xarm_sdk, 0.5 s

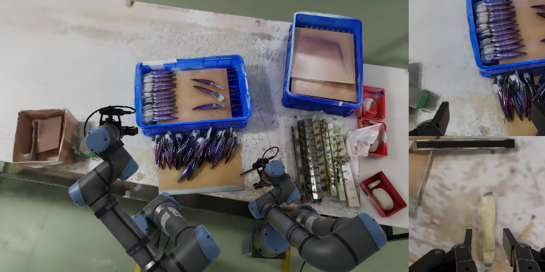R 274 -280 26, 0 1 -100, 49 -87 0, 36. L 375 366 450, 52 3 -86, 2 -100 -2, 88. Camera -122 2 1629, 38 2 -93, 6 -100 0
right.set_servo_cartesian([273.9, -279.8, 26.0, -179.7, -0.1, 29.1])
right.set_gripper_position(345)
left.set_servo_cartesian([375.2, 366.5, 450.2, -178.5, -31.2, 0.2])
left.set_gripper_position(850)

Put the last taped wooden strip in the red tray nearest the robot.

right.set_servo_cartesian([274.3, -280.4, 20.2, -179.8, 0.0, 29.2])
right.set_gripper_position(342)
